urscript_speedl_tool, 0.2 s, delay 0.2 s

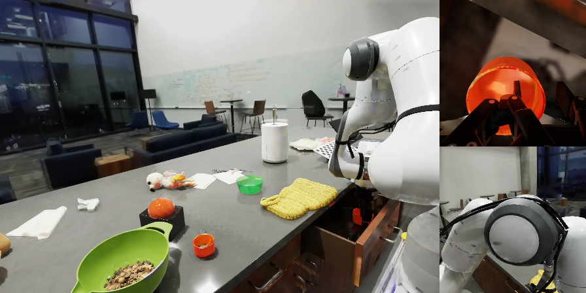R 563 554 791, 0 100 -1, -43 0 -90, 44. Camera 410, -2 23 97, 100 7 0

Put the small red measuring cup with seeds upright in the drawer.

speedl(in_tool([0.001, 0.002, 0.000, 0.00, 0.00, 0.00]), a=5)
rq_move(130)
